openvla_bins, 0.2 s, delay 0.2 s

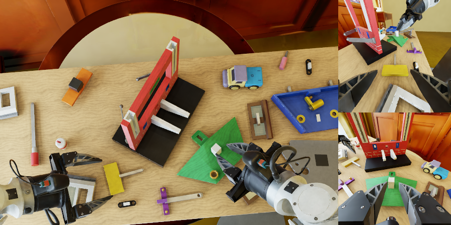R 125 90 951, -56 -36 75, 70 -69 20, 28. L -150 148 969, 84 -10 54, 28 92 -27, 79. Camera 1064, 0 -29 -96

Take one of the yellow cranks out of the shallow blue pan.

161 108 133 126 152 74 89 123 90 122 126 123 119 255
